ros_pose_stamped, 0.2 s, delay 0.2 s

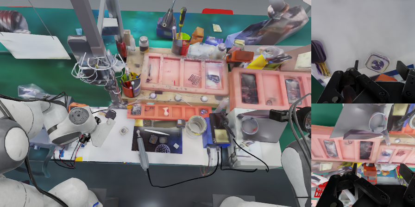R 349 -410 409, 50 -2 -87, -1 100 -3, 88. L 341 359 11, 6 12 -99, -91 42 0, 81. Camera 74 35 1075, 39 0 -92, 4 -100 2
right_pose: {position: {x: 0.3488, y: -0.4105, z: 0.4093}, orientation: {x: -0.009, y: 0.966, z: -0.015, w: 0.259}}
right_gripper: {position: 0.0876}
left_pose: {position: {x: 0.3415, y: 0.3592, z: 0.0106}, orientation: {x: -0.539, y: 0.840, z: 0.033, w: 0.056}}
left_gripper: {position: 0.0808}

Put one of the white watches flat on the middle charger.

left_pose: {position: {x: 0.3432, y: 0.3580, z: 0.0095}, orientation: {x: -0.540, y: 0.839, z: 0.032, w: 0.056}}
left_gripper: {position: 0.0771}
